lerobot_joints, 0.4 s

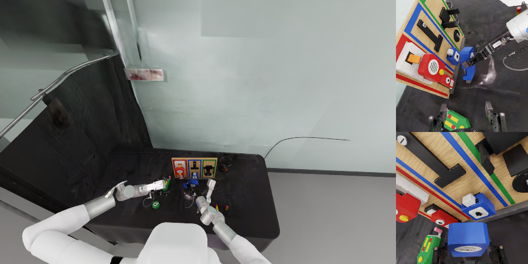R joints 18 24 -52 -93 72 -4 -24, 507 6 75, 84 43 -33, 15 -77 -62, 54. L joints -88 74 108 -116 -42 13 -16, 433 153 182, 50 -61 -62, -87 -32 -38, 65. Camera -41 -64 1186, 67 5 -74, 8 -100 1
{"right_j1.pos": 18.3, "right_j2.pos": 24.2, "right_j3.pos": -52.0, "right_j4.pos": -92.6, "right_j5.pos": 72.0, "right_j6.pos": -4.3, "right_j7.pos": -24.5, "right_grip.pos": 77, "left_j1.pos": -87.8, "left_j2.pos": 74.2, "left_j3.pos": 108.1, "left_j4.pos": -115.9, "left_j5.pos": -42.4, "left_j6.pos": 13.0, "left_j7.pos": -15.8, "left_grip.pos": 92}

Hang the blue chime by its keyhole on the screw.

{"right_j1.pos": 19.5, "right_j2.pos": 21.3, "right_j3.pos": -48.9, "right_j4.pos": -89.2, "right_j5.pos": 78.7, "right_j6.pos": -1.7, "right_j7.pos": -22.9, "right_grip.pos": 57, "left_j1.pos": -78.5, "left_j2.pos": 84.9, "left_j3.pos": 110.5, "left_j4.pos": -120.2, "left_j5.pos": -66.2, "left_j6.pos": 3.7, "left_j7.pos": 4.0, "left_grip.pos": 94}
